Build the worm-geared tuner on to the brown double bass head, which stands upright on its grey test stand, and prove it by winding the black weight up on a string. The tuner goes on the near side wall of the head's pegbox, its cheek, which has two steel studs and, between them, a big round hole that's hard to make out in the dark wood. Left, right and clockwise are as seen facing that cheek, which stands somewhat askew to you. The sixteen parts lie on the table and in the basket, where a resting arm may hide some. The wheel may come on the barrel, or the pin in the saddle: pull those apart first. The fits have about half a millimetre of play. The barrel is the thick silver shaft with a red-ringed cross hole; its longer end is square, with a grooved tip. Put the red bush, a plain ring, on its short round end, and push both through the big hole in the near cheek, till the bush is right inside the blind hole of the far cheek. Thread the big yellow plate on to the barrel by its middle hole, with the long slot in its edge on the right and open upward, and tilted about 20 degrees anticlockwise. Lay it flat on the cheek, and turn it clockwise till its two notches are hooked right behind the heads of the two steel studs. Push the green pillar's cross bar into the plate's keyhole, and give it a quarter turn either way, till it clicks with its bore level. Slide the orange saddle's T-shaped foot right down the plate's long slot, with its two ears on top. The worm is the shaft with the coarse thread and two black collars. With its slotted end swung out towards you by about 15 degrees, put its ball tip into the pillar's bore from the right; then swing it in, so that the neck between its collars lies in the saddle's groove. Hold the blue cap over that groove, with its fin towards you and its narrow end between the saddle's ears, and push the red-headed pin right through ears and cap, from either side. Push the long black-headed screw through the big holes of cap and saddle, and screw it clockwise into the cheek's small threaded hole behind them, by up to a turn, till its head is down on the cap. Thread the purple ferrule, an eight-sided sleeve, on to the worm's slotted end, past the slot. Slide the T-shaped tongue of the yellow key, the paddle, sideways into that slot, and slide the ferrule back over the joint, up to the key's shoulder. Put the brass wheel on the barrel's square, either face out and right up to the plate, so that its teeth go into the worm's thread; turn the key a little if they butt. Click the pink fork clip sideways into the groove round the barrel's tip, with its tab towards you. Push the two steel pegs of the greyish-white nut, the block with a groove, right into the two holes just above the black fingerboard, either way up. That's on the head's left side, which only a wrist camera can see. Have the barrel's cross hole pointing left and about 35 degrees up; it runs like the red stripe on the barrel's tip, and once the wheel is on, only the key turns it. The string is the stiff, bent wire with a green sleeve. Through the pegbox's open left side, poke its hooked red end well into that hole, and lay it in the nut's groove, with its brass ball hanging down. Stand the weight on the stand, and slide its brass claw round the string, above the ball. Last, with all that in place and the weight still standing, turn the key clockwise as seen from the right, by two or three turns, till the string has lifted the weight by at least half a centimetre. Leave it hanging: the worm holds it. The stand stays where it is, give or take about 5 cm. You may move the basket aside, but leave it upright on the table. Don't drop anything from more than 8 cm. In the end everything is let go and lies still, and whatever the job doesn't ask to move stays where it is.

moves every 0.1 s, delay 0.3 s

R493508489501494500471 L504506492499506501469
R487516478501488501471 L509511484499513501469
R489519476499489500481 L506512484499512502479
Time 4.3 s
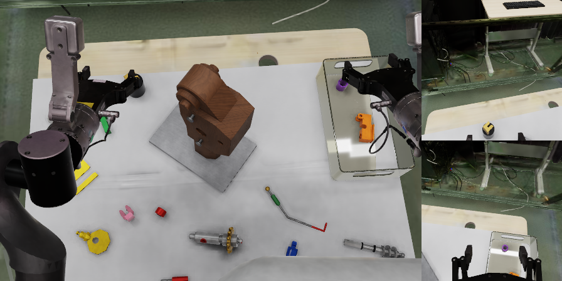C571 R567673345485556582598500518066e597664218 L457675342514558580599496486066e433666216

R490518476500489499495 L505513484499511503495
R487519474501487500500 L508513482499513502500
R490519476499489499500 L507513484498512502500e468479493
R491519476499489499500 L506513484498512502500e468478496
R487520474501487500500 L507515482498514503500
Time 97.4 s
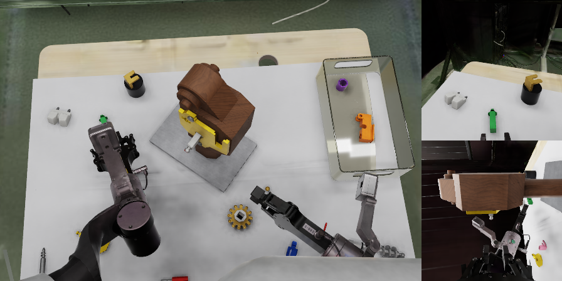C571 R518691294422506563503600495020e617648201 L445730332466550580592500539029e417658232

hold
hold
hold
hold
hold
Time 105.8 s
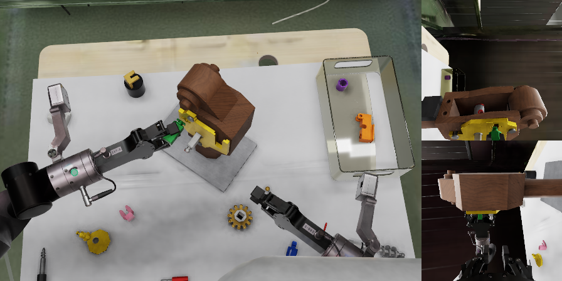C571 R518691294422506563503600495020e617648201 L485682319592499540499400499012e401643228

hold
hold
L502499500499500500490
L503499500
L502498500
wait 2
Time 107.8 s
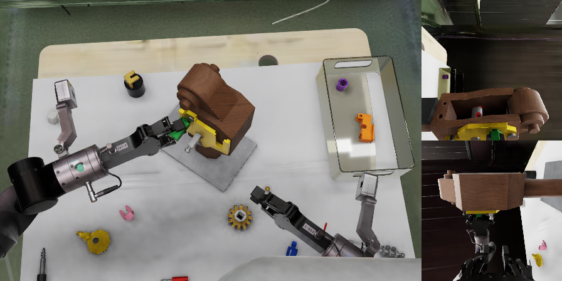C571 R518691294422506563503600495020e617648201 L487682321592499540499400500012e402644230

L502500502
L500500500
L500500500
hold
hold
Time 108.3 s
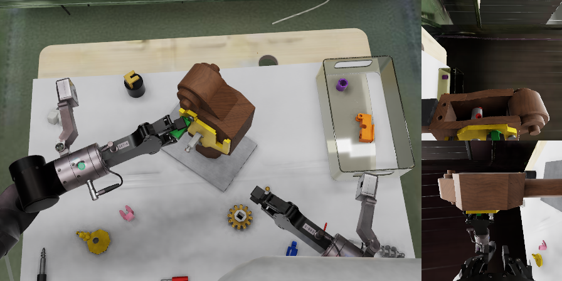C571 R518691294422506563503600495020e617648201 L488682321592499539499400500012e402644230

L500500500504500505490
L500500500508500510490
L500500500509500513490
L500500500510500513490
L500500499510500512490
L500500499509500512490
L500500500509500512490
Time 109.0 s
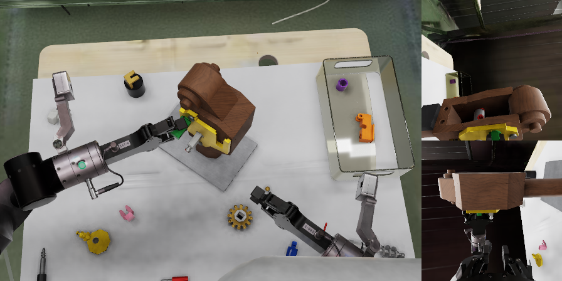C571 R518691294422506563503600495020e617648201 L488682321591511540518403486012e399641229

L500500500510500512490
L500500499510500512490
L500500499509499512490
L500500499509499512490
L500500499509500513490
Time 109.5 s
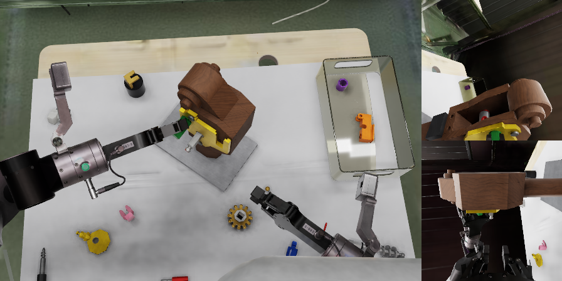C571 R518691294422506563503600495020e617648201 L488682321587522543537412471012e397637228

L500501500509500512490
L500500500510500512490
L499500499510500512490
L499500499509500512490
L500501499509500512490
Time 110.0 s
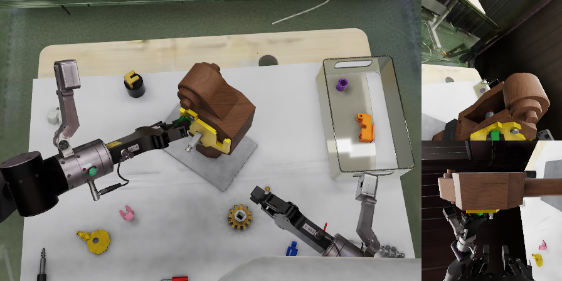C571 R518691294422506563503600495020e617648201 L488683321580534549556428458012e394633226

L500500499509500512490e499499496
L500500499509500512490
L500500499509500512490
L500500499509500512490
L500500499509500512490
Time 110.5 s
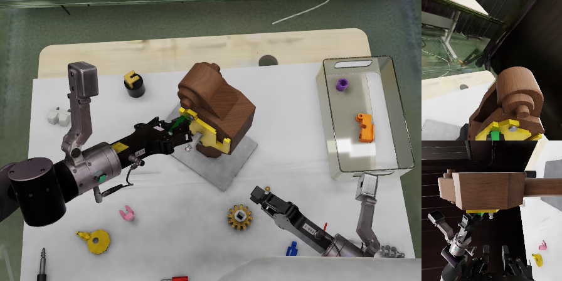C571 R518691294422506563503600495020e617648201 L487683322571543555570451448012e393630226

L500500499509500512490
L500500499509500512490
L500500499509500512490
L501500499509500511490
L501500499509500511490
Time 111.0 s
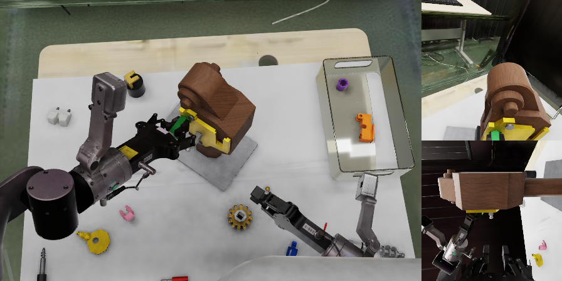C571 R518691294422506563503600495020e617648201 L487683322560548563578478442012e393630225

L500500499509500512490
L501500499505500507490
hold
hold
hold
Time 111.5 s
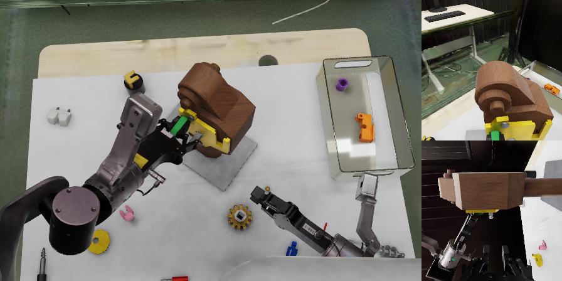C571 R518691294422506563503600495020e617648201 L487683322551549571580502441012e393632226

hold
L500500500500500500514
L500500500500500500510
L500500500500500500507
hold
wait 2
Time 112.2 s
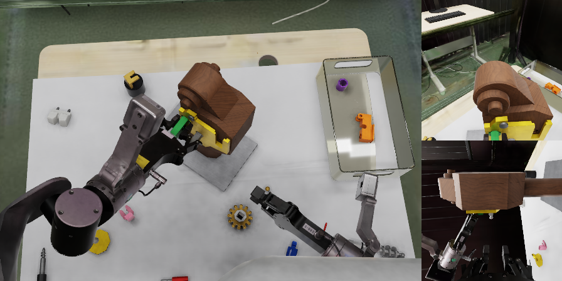C571 R518691294422506563503600495020e617647202 L487683322551549571580502441021e393631225

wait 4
R503499501505496495540 L494495492
R507498503510492491540 L487489484
R511497506513491490538 L482494479496498495500
R511499507513491489520 L481501478493497489500
R510500507513491489508 L483509482491496487500
R511499508513491490500 L485514487490495487500
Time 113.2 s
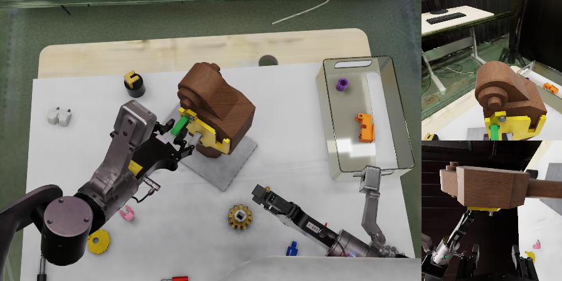C571 R520691294418506556513599508061e620646205 L483679317552548571581498442021e390624223

R511500508513491490500 L486515490490495486500
R510500508514492489500 L486515491490495486500
R510500507514492490500 L490511495494497493500
R510500507514492490500 L495506498
R510501508515492490500
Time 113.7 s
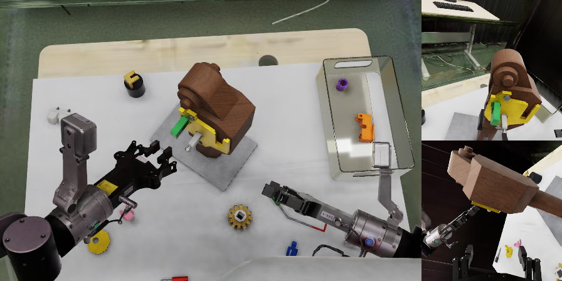C571 R525691296411511544528590534069e626643213 L477684310560544567580466451021e387613221

R509501507515492491500
R509502507514493491500
R508502507514493491500
R508502507515493491500
R509502507515493491500
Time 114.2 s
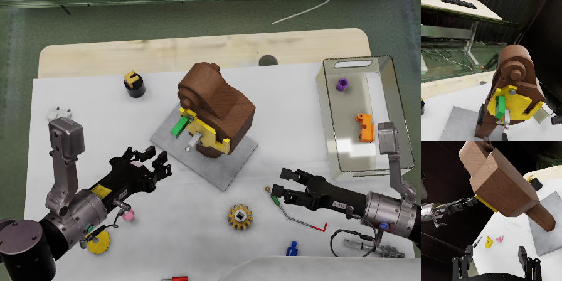C571 R530692299407516534535571561069e628640219 L476685309560544567580464452021e387613221

R509502506515493492500
R508502507516493492500e499502505
R508503507516493492500
R508501509516494493500
R508501508516494493500
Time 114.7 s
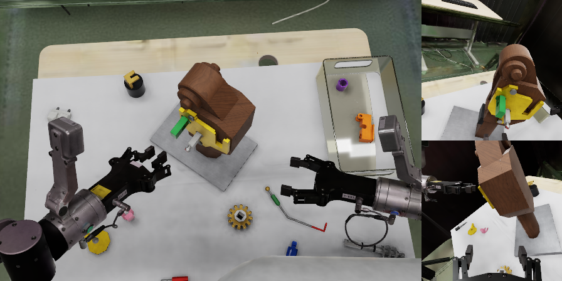C571 R534694302406523526534542584069e630639224 L476685309559544567580464452021e387612221

R508502507516493493500
R508503506516493493500
R508503507516493494500
R508503506516493494500
R508503507516494494500
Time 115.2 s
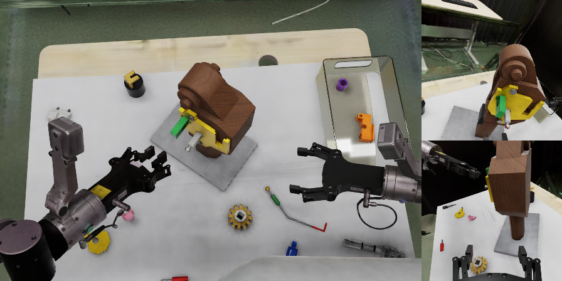C571 R538695305406527522527513595069e629640227 L476685309559544567580464452021e387612221

R507503507516493495500
R507503507516493495500
R507502507516493495500
R507502507516493495500
R507503507516493495500
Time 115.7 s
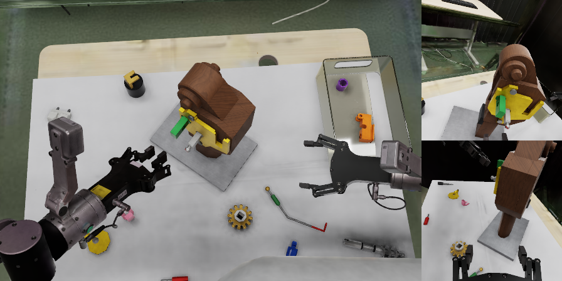C571 R542697308407531519513482597069e629640230 L476685309559544567580464452021e387612221

R507502508516493496500
R507501509516492496500
R508501509517492496500
R505500507510496498500
R504500506508497499500
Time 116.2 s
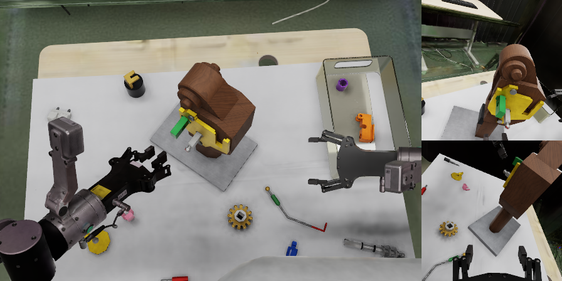C571 R546699310407534514496453588069e627642232 L476685309559544567580464452021e387612221

R504501505511495498500
R504501506510495498500
R504500506510495498500
R505500507511494498500
R505500507511494498500
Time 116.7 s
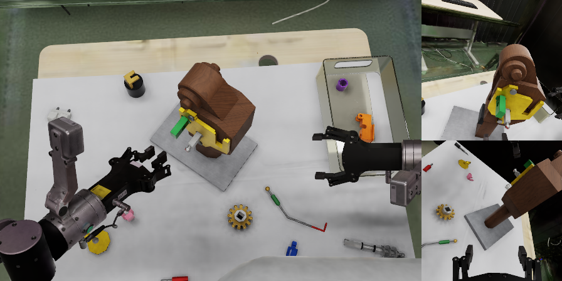C571 R548700312407536512486437577069e625644235 L476685309559544567580464452021e387612221

R502499505506498499500
R500498503
hold
hold
hold
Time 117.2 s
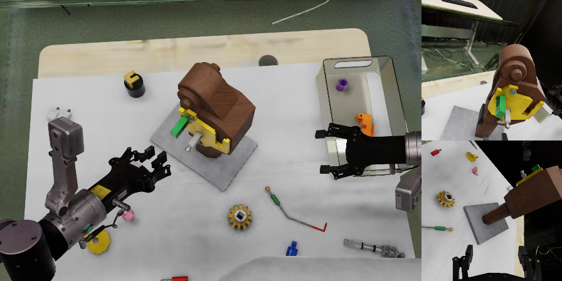C571 R550701314407537510479428567069e623646238 L476685309559544567580464452021e387612221

R503501503507496498500
R506502505513491497500
R507501508515490498500
R507501510515491497500
R511504504516487495500e519458538
R512503504517486495500e510468533
R513503505517485494500e503479527
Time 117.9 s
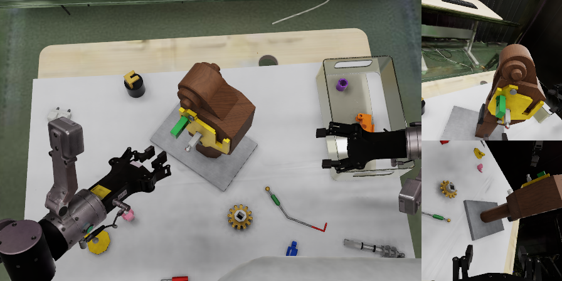C571 R552702316408539506468417546069e624642245 L476685309559544567580464452021e387612221

R513503507517485494500e498488522
R510501509515487496500
R506501508514488497500
R506502508513488496500
R507502507512488495500e497486520
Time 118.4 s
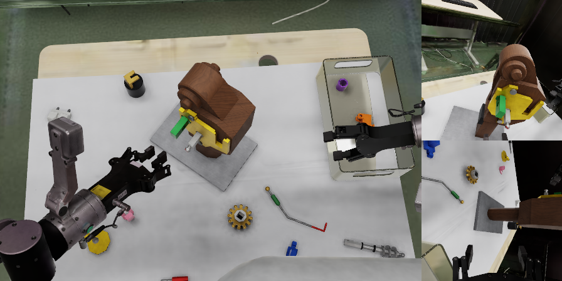C571 R557704318411546496454412514069e626633256 L476685309559544567580464452021e387612221

R507502508512487495500e497484520
R509504507513486494500
R508503508512487494500
R507503507511487494500
R507502508511486494500
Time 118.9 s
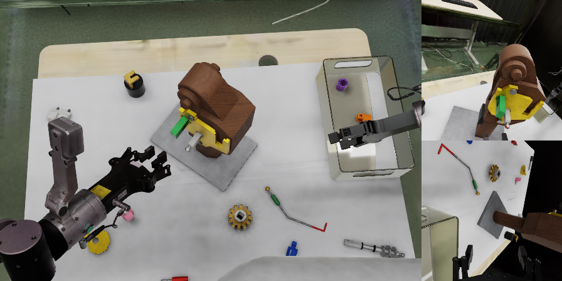C571 R561706321417555487448417482069e623629264 L476685309559544567580464452021e387612221

R507503507511486493500
R507503508510486492500
R507503507510486492500e495486515
R507503508510486492500e495485514
R510504507509486491500
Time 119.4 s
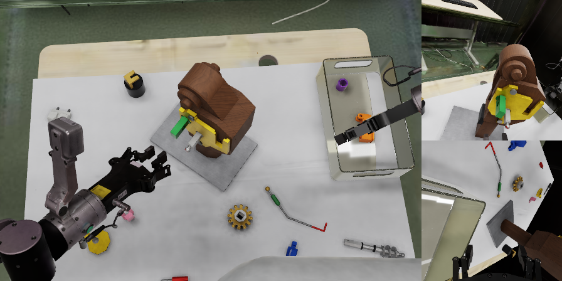C571 R565709325430569479447431450069e620624271 L476685309559544567580464452021e387612221

R507503507508486491500
R507503507508486490500
R506503507508486490500
R507504508508486489500e493480514
R507505508508487489500e492478515
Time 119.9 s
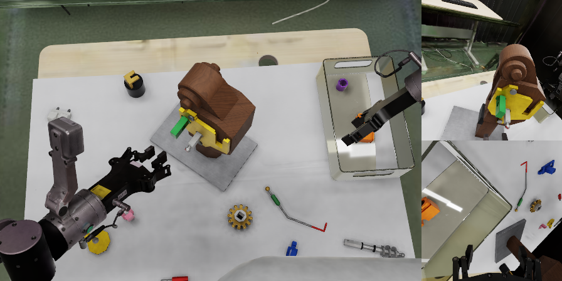C571 R570711327447581476452448429069e617619276 L476685309559544567580464452021e387612221

R510504508507487487500
R509505507506487487500
R507505507506487487500
R508506507506488486500e487483513
R507506508506489486500e484481515
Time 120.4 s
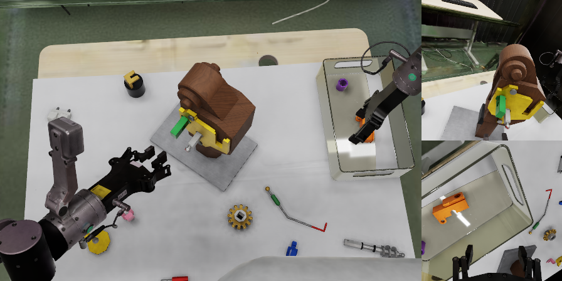C571 R574715331472593478462468413069e613611282 L476685309559544567580464452021e387612221

R510505509506489484500
R510506508506490484500
R508508507505490484500
R508509507505491484500e474491515
R505511506504494489500e476493513
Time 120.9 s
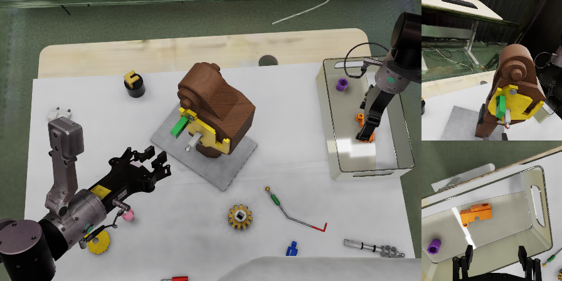C571 R579719336505599487475489404069e605606288 L476685309559544567580464452021e387612221

R507509504502496492500
R506509502501498495500
R503509501501498496500
R504508501501498497500
R503508501501499497500
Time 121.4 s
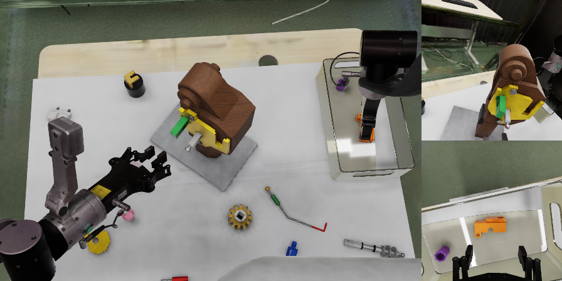C571 R581723338520598493482497402069e597605292 L476685309559544567580464452021e387612221

R504508501501499497500e491502503
R503507501501498497500e490502503
R503503502501499497500
hold
hold
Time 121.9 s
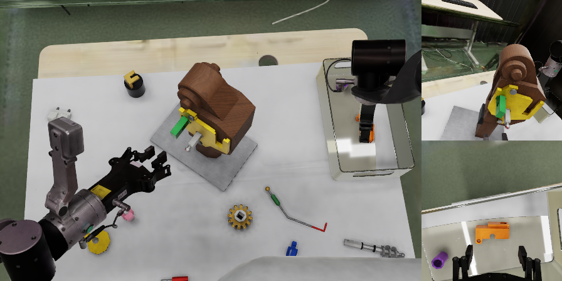C571 R583727338525597495485499401069e594607293 L476685309559544567580464452021e387612221

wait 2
R502503500
R503506500
R502507499
R502507499
R502507500
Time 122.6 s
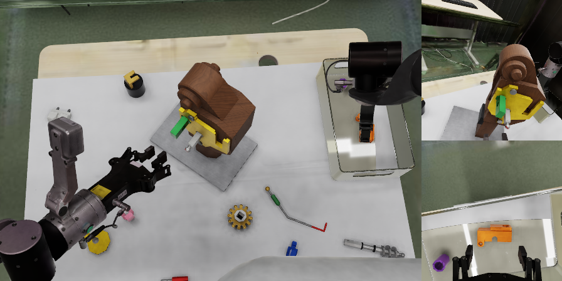C571 R583729339526596496485500401069e593608293 L476685309559544567580464452021e387612221

R502507500
R502508500
R502507500
R502506499
R502507500
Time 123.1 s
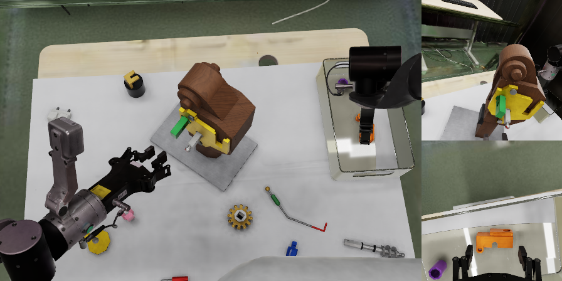C571 R584732339526597496484500401069e592611293 L476685309559544567580464452021e387612221

R502507500
R501504500
R501505500
R502506500
R502507499
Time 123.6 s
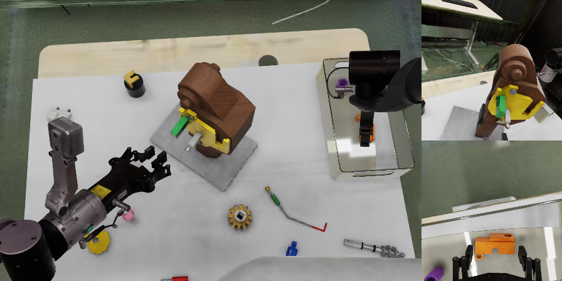C571 R585735339526596496484500401069e591614293 L476685309559544567580464452021e387612221

R501505500
R500503500
R500502500
R500502500
R500502500
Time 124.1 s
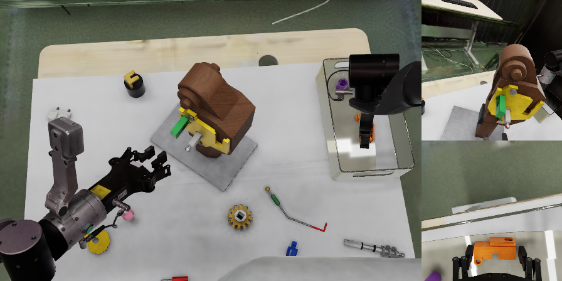C571 R586737339526596496484500401069e591615293 L476685309559544567580464452021e387612221

R500502500
R500502500
R499502501
R499501501
hold
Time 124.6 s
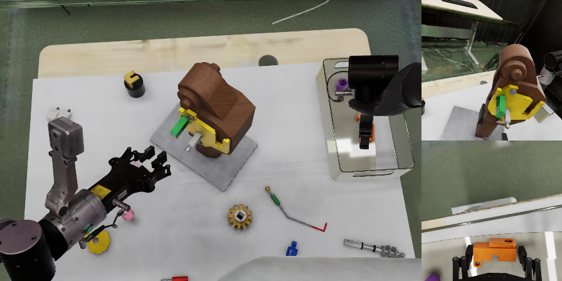C571 R586738338526596496484500401069e590616292 L476685309559544567580464452021e387612221

hold
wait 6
R500500500500500500460
R500500500500500500460
R500500500500500500460
R500500500500500500460
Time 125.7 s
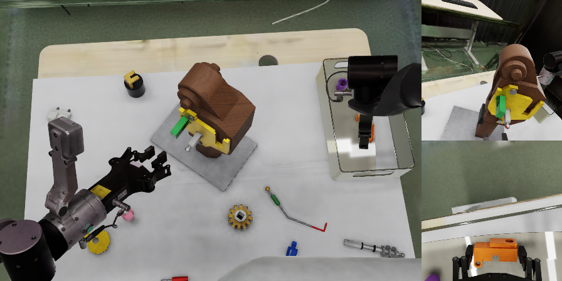C571 R586739339526596496485500401059e590616292 L476685309559544567580464452021e387612221

R500500500500500500460
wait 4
R500488499500502501490 L500500499498498493500
R500475498500504502490 L499500498495496486500
R501468498502510505490 L498502497494495484500
R500468496502516508490 L498502497494495484500
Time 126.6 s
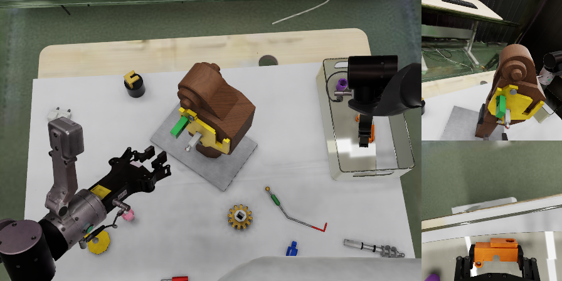C571 R586736337525597495483499401060e594613292 L476685309561541567578457455021e387613220

R501472495502517509490 L499502497494495484500
R501475496503517509490 L498502498494495484500
R500477494503517509490 L499502498494495484500
R500478494502517509490 L498502498494494485500
R499479495502517509490 L499502498496497491500
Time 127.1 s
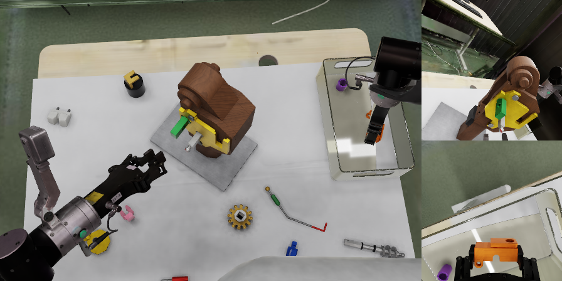C571 R586722334510599493457498410060e607605287 L476685308566528569564431467021e387615219

R500480495503517509490 L500502498
R499480495503516509490
R499480494502516510490
R498481495502517510490
R499482494503517510490
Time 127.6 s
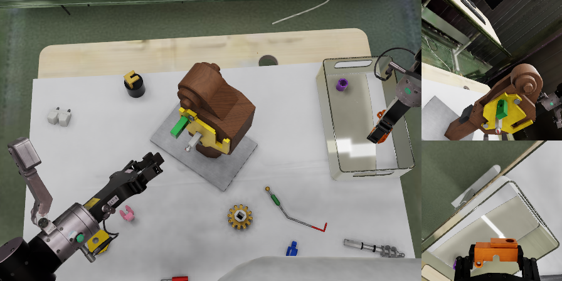C571 R586714331493600495434492425060e620602277 L475685307566524571558423472021e388618218

R498483493503516510490
R498483493502516510490e517495474
R497483494503515510490e516495475
R498483495503515510490
R496484495503515511490
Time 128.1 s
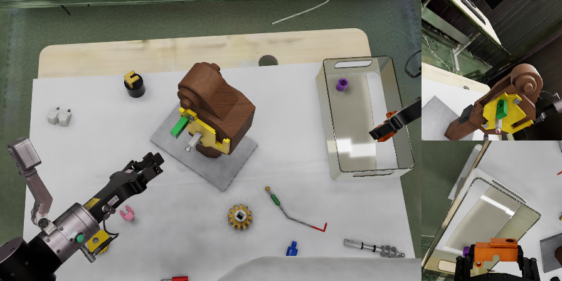C571 R584704327472596505416478450060e632601262 L475685307566524571557423472021e388618218

R495485495504515511490
R495485494504515511490
R495485493503515512490
R494486493504514512490
R494486494504514512490
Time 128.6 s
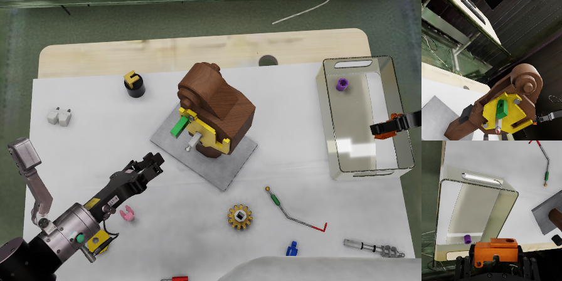C571 R581696324456588521411462473060e639600248 L475685307566524571557423472021e388618218

R492486493504513512490
R492487493504513512490
R490488492504512513490
R489488492505512514490
R488488491505511514490
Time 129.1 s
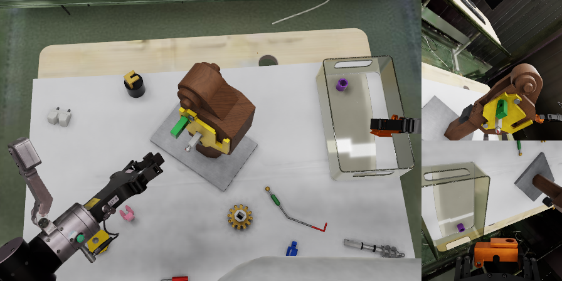C571 R577688323446575538417446489060e642599236 L475685307566524571557423472021e388618218

R487489490504510515490
R486489491505510515490
R485489491505509515490
R483489490504507517490
R482489491504506517490
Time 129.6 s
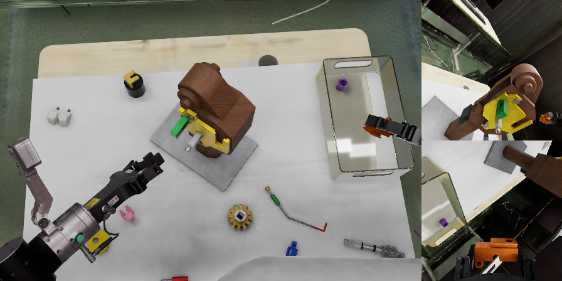C571 R571681320438554557433426498060e643598228 L475685307566524571557423472021e388618218

R481490491503505517490
R479489490503503518490
R480489491502502518490
R480490491500501518490
R481491492498500518490
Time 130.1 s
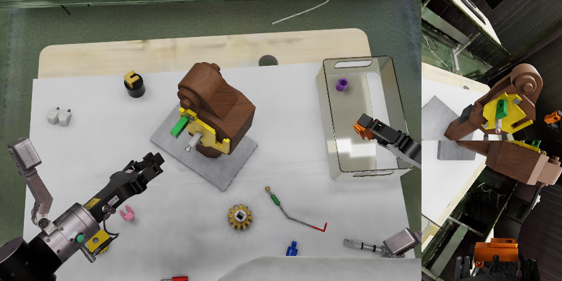C571 R560672316431524568464407496060e643599230 L475685307566524571557423472021e388618218

R483492493497500518490
R489496495498500511490
R490497495498499509490
R491495496497499511490
R490496496497499510490
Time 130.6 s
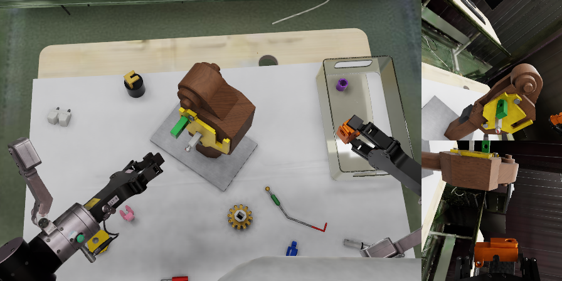C571 R553667313427506568491400499060e642603237 L475685307566524571557423472021e388618218

R493498497498500506490
R494498497497499506490e499506500
R494497498497499507490e499506500
R495497498497500507490
R494497498497500507490
